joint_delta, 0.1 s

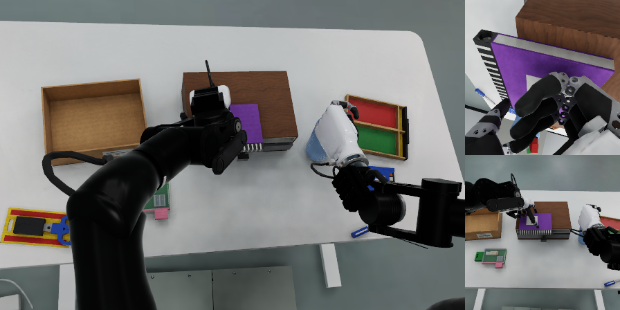R joints 78 -28 -12 97 -130 44 -38, 490 -189 132, 33 -44 -83, 77 64 -3, 34, tips -45 120 185, -47 175 203, -49 123 148, -68 130 138, -87 137 128. L joints -94 6 29 -58 17 0 28, 509 55 110, -11 -62 -78, 96 14 -24, 86, tips 34 91 187, 33 206 193, 43 125 148, 65 130 140, 85 134 133. Camera 136 203 911, 34 -17 -92, -4 -99 17

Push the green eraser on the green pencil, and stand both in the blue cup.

R499500500500500500500506t500500500 L499502500498500502501505t500500500i500500500
